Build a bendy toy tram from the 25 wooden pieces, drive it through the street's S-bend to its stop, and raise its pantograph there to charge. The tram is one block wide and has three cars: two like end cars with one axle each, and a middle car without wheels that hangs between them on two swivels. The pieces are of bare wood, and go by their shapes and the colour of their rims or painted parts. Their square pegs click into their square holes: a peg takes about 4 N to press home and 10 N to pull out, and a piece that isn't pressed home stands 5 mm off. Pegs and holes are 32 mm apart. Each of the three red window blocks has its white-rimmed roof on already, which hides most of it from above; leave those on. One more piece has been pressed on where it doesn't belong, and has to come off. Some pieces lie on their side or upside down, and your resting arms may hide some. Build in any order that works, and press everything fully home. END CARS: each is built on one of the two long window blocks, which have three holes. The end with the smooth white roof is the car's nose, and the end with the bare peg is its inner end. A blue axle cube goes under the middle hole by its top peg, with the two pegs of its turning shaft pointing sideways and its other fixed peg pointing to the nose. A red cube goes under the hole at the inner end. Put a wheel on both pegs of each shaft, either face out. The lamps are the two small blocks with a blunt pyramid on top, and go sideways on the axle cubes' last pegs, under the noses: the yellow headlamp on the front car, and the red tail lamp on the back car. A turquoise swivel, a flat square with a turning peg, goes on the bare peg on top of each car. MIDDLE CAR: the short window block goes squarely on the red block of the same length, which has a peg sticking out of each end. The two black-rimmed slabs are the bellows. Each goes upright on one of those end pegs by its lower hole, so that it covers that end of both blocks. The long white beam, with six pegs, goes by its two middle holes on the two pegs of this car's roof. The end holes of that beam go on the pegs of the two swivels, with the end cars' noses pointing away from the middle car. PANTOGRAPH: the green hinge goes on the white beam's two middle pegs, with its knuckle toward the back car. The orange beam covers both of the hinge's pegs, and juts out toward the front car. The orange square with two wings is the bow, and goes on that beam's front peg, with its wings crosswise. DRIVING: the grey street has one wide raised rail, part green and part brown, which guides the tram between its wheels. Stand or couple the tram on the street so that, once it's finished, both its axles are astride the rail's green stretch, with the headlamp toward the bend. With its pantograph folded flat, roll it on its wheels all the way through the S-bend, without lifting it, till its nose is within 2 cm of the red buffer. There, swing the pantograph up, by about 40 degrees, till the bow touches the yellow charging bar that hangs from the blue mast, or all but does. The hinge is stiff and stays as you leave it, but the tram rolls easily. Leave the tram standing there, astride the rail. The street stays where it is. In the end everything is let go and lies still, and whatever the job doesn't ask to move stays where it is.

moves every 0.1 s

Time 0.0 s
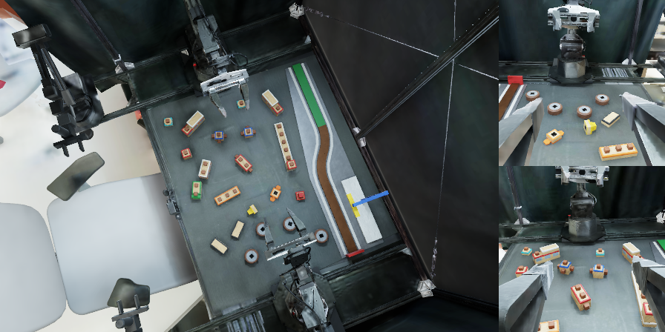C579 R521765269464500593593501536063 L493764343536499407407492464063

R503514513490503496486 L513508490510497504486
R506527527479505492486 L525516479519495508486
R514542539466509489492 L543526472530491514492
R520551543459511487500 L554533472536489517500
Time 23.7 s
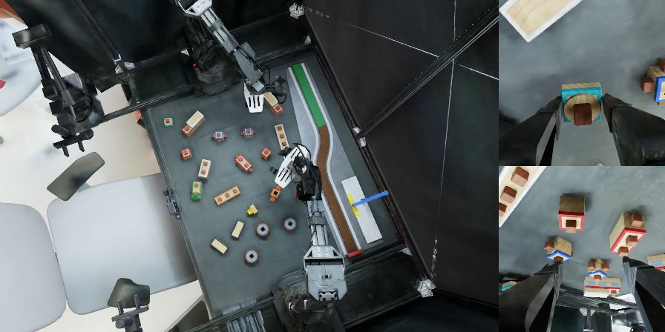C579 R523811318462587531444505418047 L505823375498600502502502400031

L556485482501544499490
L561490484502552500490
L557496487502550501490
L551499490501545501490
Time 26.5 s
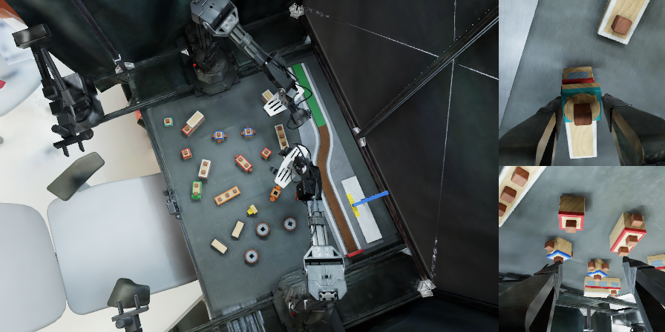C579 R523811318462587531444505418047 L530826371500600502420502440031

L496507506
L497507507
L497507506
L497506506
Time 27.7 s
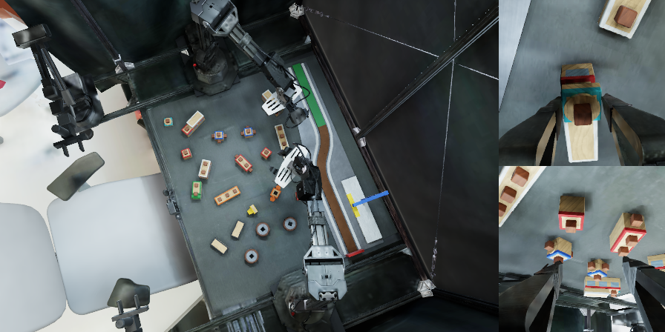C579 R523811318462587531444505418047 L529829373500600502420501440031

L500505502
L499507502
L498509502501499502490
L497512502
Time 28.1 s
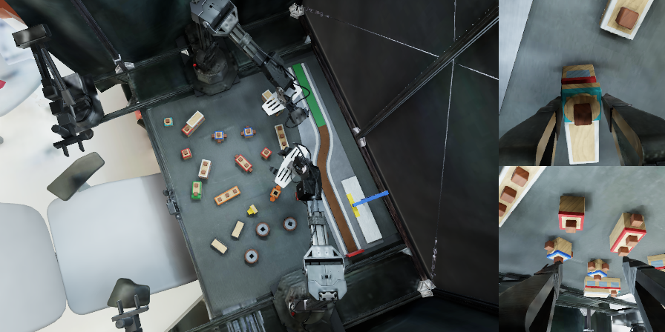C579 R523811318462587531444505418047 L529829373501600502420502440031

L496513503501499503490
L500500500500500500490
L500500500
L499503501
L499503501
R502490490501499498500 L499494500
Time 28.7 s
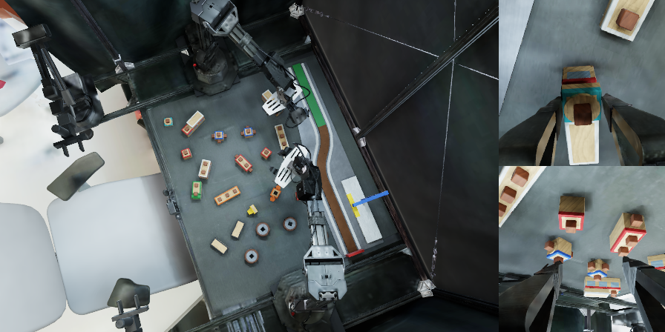C579 R523811317462587531444506418047 L530829373501600501420501439031

R503481481502497497500 L499486500
R505475476502496496500 L500482496501502502490
R505478475501496496500 L503480490500503503490
R504488482501498497500 L503485487500504503490
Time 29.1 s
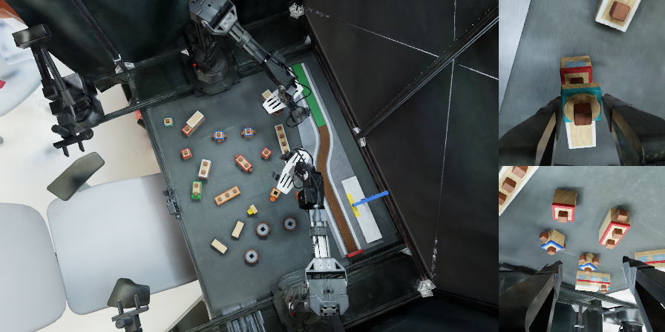C579 R524803311464588532447509416047 L529824373497600503419500441031

R502496490 L503490486500504503490
R501500495 L502497487501504504490
R500501496 L501500489501503504490
R500501496 L501505498501500501490
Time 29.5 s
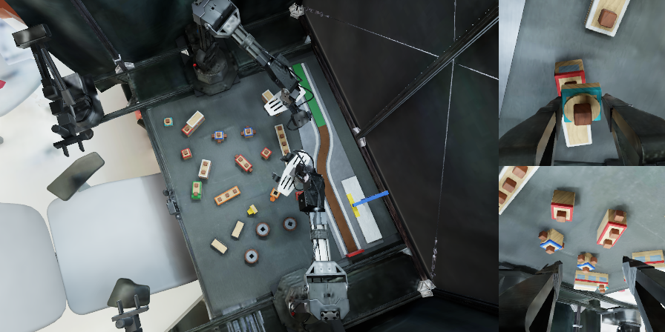C579 R525802310465588532447510416047 L529823370494600504418497443031

R500500497 L501509507501497498490
R500500497 L501507507501497498490
L500503504
hold
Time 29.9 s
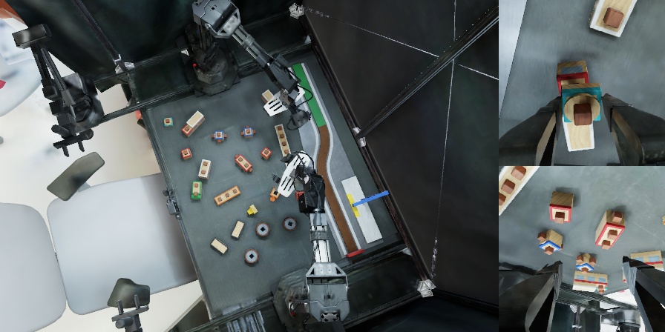C579 R525802310465588532447510416047 L529825371495600505418498443031

hold
hold
hold
hold
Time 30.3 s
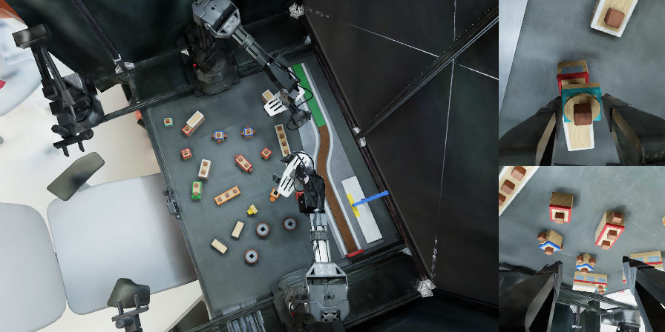C579 R525803309465588532447510416047 L529825371495600505419499442031

L502501502499498498490
L504503503498496496490
L503504503498496496490
L501505504499498497490
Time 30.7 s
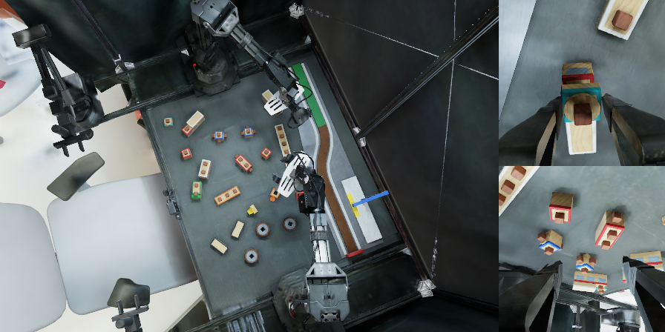C579 R525803309465588532447510416047 L530826372498600503421501439031

L499506504
L499505503
L499505503
L498505503
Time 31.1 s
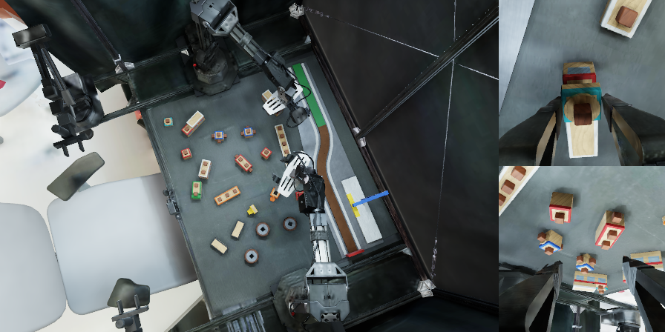C579 R525803309465588532447510416047 L529828373499600503421501439031

L498504503
L498504502
L499503502
L499502501
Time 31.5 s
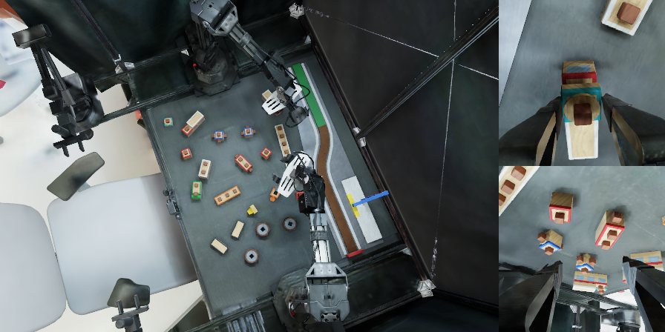C579 R525803309465588532447510416047 L529829374499600503421501439031

L499502501
hold
L500502501
L500502501
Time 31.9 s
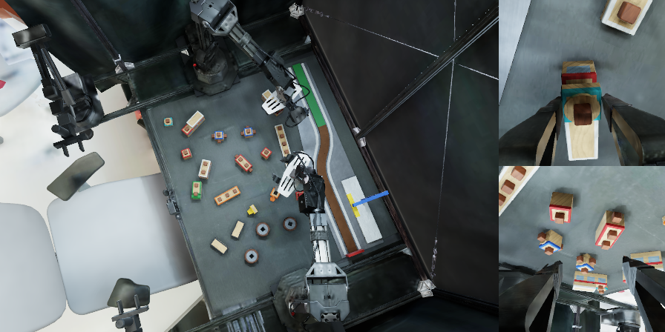C579 R525803309465588532447510416047 L529829374500600502421501439031

L500503501
L500503500
L500504500
L500506500
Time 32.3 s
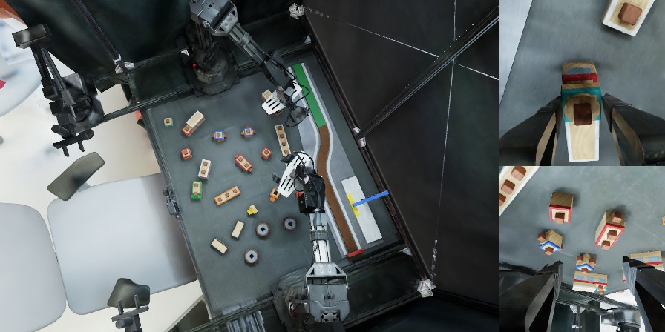C579 R525803309465588532447510416047 L529829374500600502421501439031

L499509501
L498511501501500502490
L498510501
L497509502
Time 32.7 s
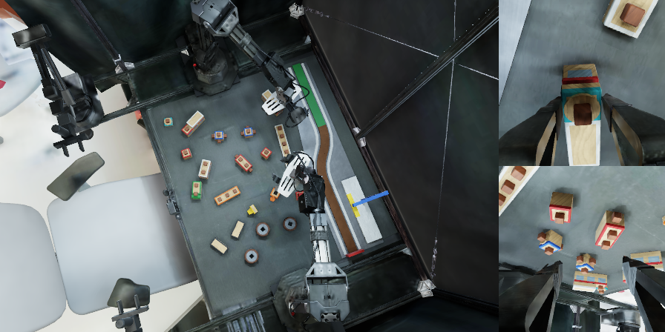C579 R525803309465588532447510416047 L529831374500600502421501439031

L496510502501500503490
L496509502502500503490
L496508502502500503490
L498504501501500501490
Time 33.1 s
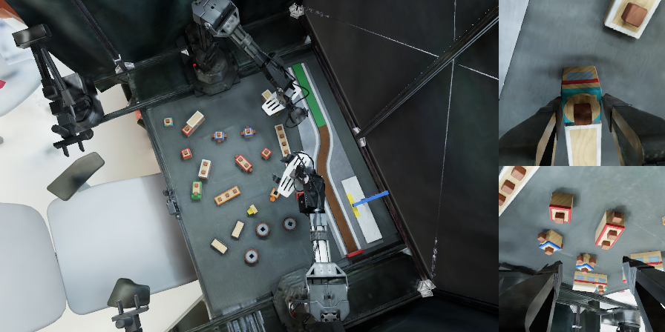C579 R525803309465588532447510416047 L529832374499600502421501438031

L501501500
L501499499500500500490
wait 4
L501500499500500500517
L501500499500500500517
L501500499500500500515
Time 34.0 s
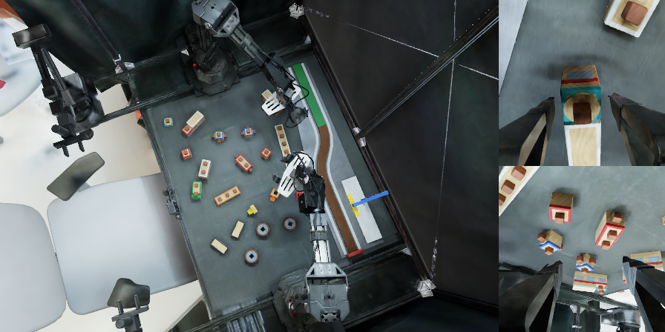C579 R525803309465588532447510416047 L529832374499600503421501438045

hold
hold
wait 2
L501488500
L500475501
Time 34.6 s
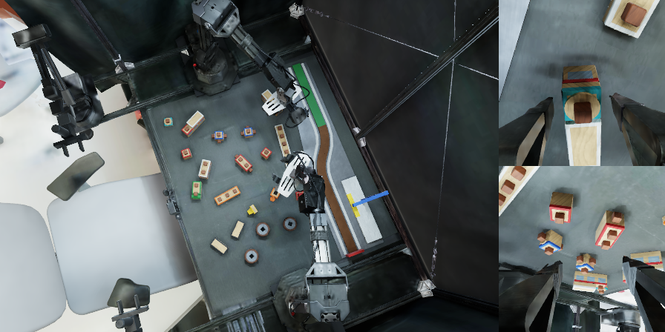C579 R525803309465588532447510416047 L529830374498600503421501438046

L498462500
L495454500498501499500
L493461499498502499500
L493469499498503500500
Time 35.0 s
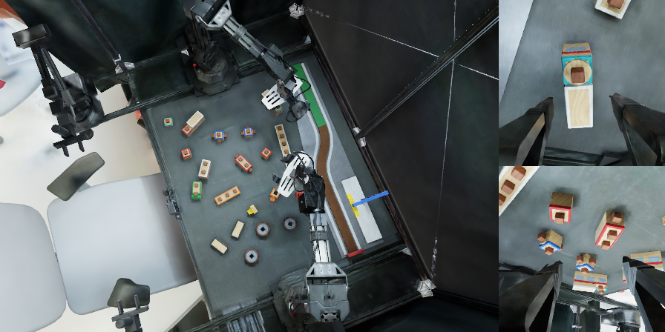C579 R525803309465588532447510416047 L527817375498600503421500438046

L492477499498504500500
L491480498498504500500
L496491499
L500502501499501499500
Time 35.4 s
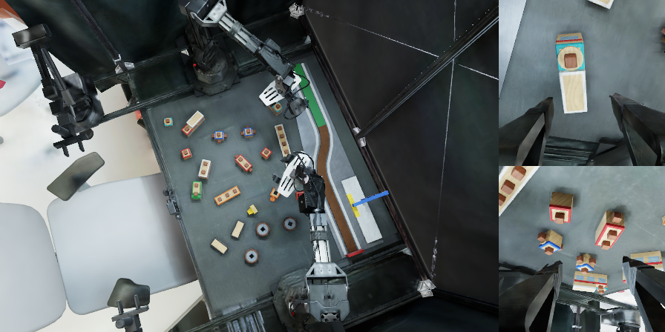C579 R525803309465588532447510416047 L526812375498600501420499440046

L504513502500499499500
L506522505502497499500
L503519506502497500500
L500512505
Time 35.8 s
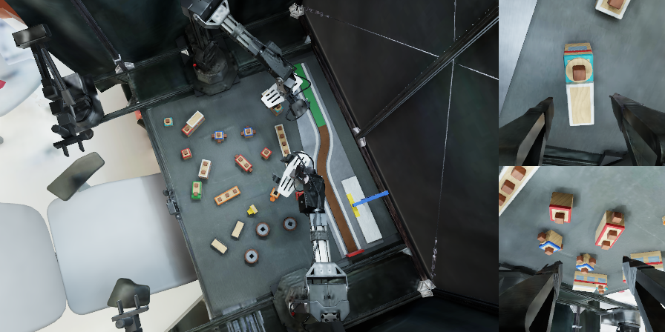C579 R525803309465588532447510416047 L528816375501600501421501438046

L497506504
L496506504
L497505504
L497504503
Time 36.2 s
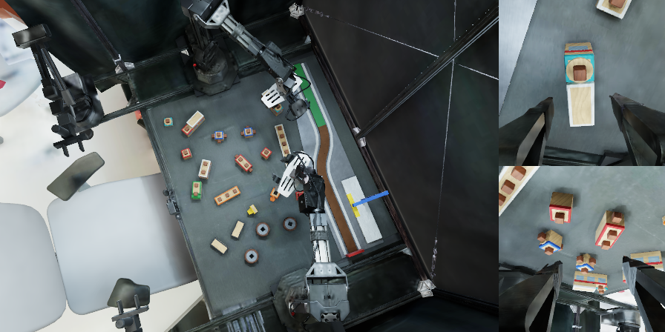C579 R525803309465588532447510416047 L528817375500600502422501438046

L498503502
L498502502
L499502501
hold
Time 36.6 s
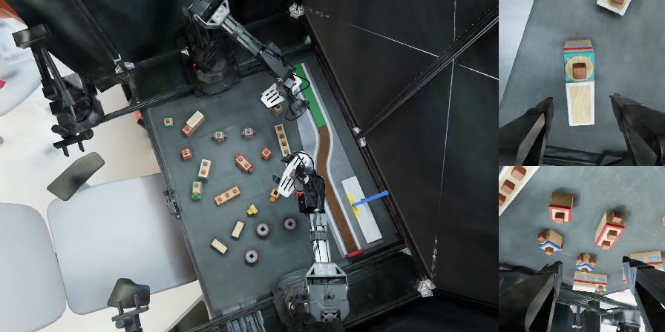C579 R525803309465588532447510416047 L527818376500600502422501438046

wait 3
L500510499
L500521499500501500500
L500529500
L500532500
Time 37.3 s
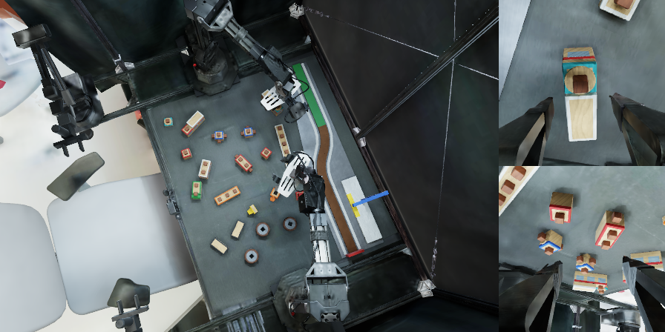C579 R525803309465588532447510416047 L528825376500600502422501438046

L500532500
L500532500
L500528500
L500524500
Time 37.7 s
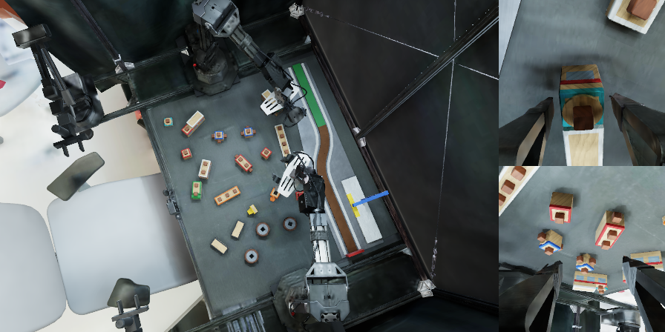C579 R525803309465588532447510416047 L528836375500600502422501438046

L500514501
L499506501
L499502501
hold
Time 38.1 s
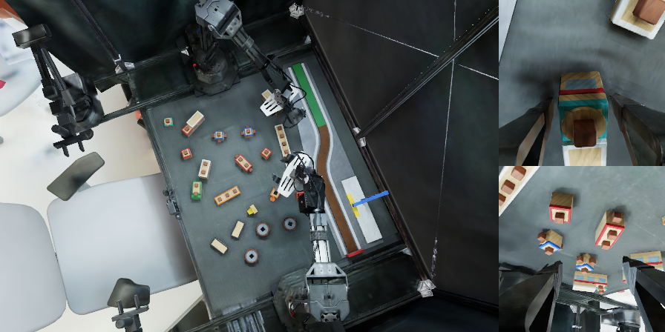C579 R525803309465588532447510416047 L528838375500600502422501438046

L499500500500501500460
L499500500500501500460
L499500500500501500467
L500499500500501500470
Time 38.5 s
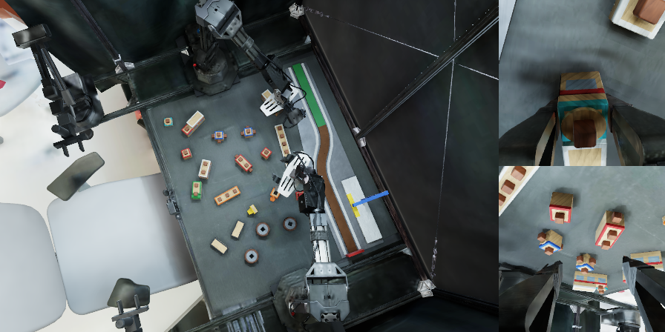C579 R525803309465588532447510416047 L528838375500600502421501438031

L500500500500501500470
L500499500500501500470
hold
hold
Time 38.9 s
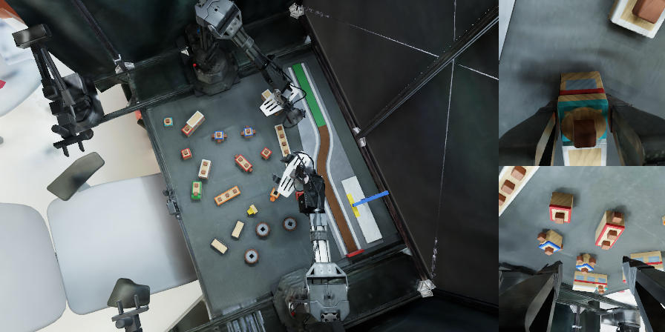C579 R525803309465588532447510416047 L527838376500600502421501439031

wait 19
R503491489501498498500 L500488500
R504482479502497496500 L501476500
R507477468502496495500 L498468490500503499490
R508477463501496494500 L496465480500507498490
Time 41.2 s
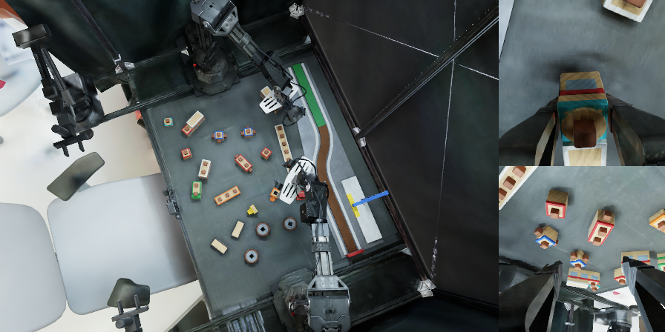C579 R527796302468589533451515414047 L526832376498600504420501440031

R508482467501497494500 L483465462501515498490
R507488472501497495500 L472465448502521497490
R505497483499499497500 L462468442502524497490
R502501492 L458471443501524497490
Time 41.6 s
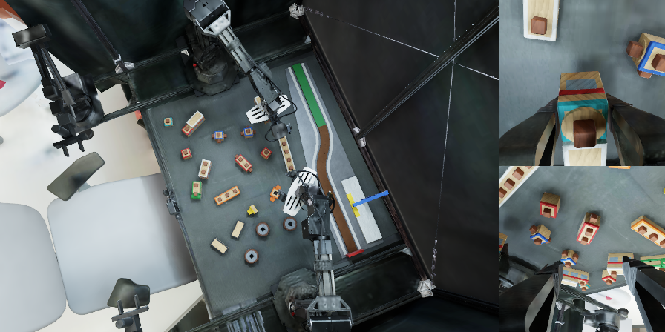C579 R529790294472590534454519413047 L515821360501600507408503462031

R501504497 L462480455500520497490
R501504499 L468487465500516498490
R500504499 L478500475499512500490
R500504498 L485510482498509502490
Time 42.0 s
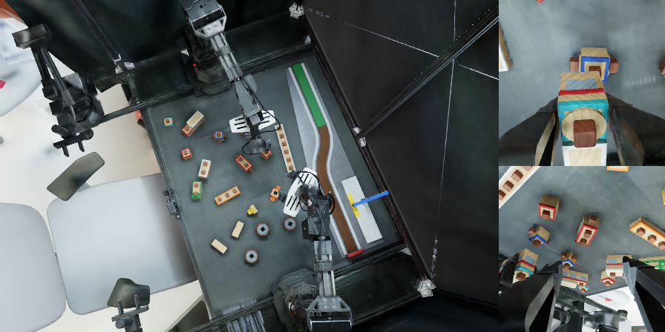C579 R529791294472590534454518413047 L504819350503600507402504480031

R500503499 L493510488498505501490
R500502500 L496506493
L497504497
L497504498
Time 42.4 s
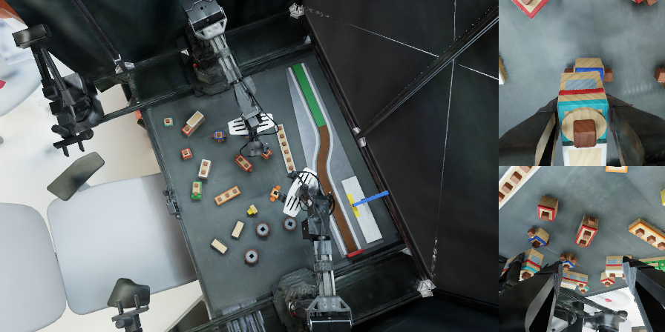C579 R529791294472590533454518413047 L504820348503600505402504482031

L498503499
L498503499
L498503499
L499501499
hold
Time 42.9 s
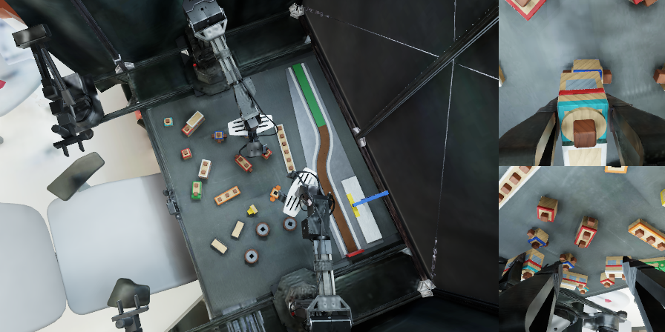C579 R529792294472590533454518413047 L503821348503600505402503483031

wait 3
L498503498
L497505496499501501490
L497506495499502502490
L498507496
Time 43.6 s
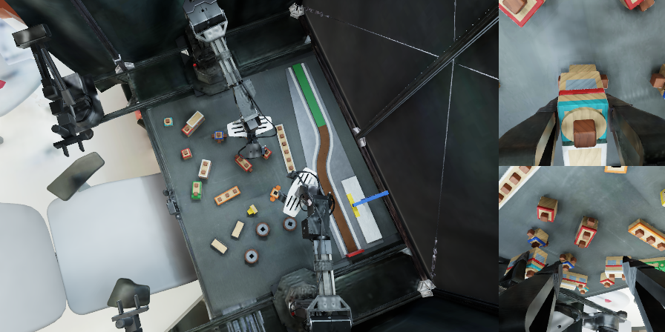C579 R529792294472590533454518413047 L502822346501600505401502484031

L498507496499502501490
L499507496498502501490
L498507497
L499508498
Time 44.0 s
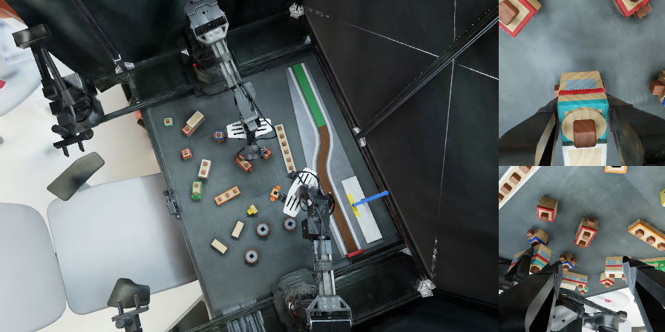C579 R529792294472590533454518413047 L501825345500600503401501485031

L500505500
L500503500
L500503500
L500505500
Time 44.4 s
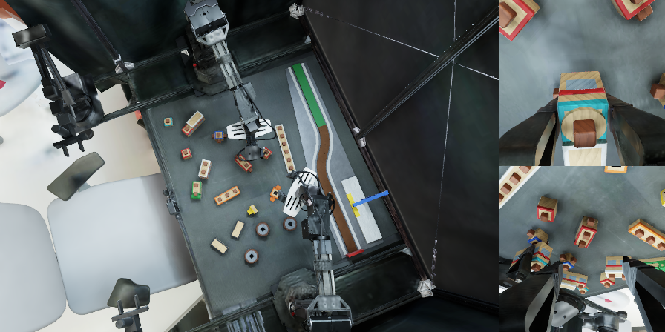C579 R529792294472590533454518413047 L501826345500600503401501485031

L500504500
L500504500
L500502500
L500502500
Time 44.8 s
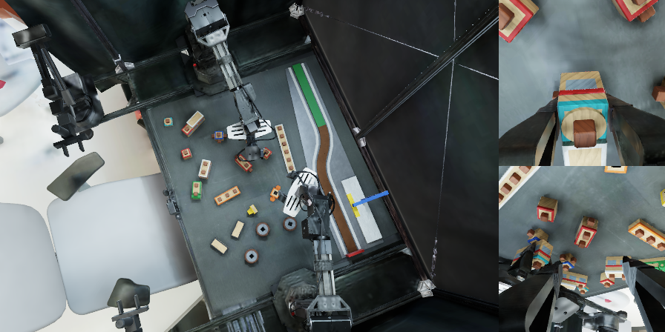C579 R529792294472590533454518413047 L501827345500600503401501485031

hold
L500501500
hold
L500501500
L500502500
L500502500
